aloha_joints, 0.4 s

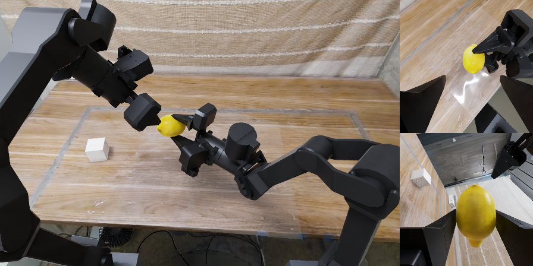R joints 43 103 38 72 -16 -74, 311 105 193, 51 85 11, 16 -22 96, 49. L joints -7 80 93 -80 20 37, 280 160 270, 34 -38 -86, -74 -67 1, 86. Camera -123 18 614, 70 4 -71, 4 -100 -1
[-0.113, 1.391, 1.627, -1.394, 0.352, 0.647, 1.00, 0.753, 1.804, 0.666, 1.249, -0.274, -1.285, 0.57]

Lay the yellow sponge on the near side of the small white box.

[-0.113, 1.368, 1.578, -1.340, 0.388, 0.748, 1.00, 0.759, 1.827, 0.674, 1.274, -0.266, -1.290, 0.44]
